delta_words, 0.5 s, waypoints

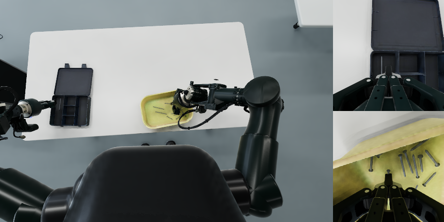R 34 918 186, -29 96 4, -15 0 -99, 2. L -547 867 183, 13 92 37, 99 -14 0, 0. Camera 935, 0 99 16, 100 0 0

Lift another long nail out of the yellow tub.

R left 5 up 30 tipaway 1 close 2 L right 30 up 40 tipaway 2 cw 10 tipleft 1 open 22
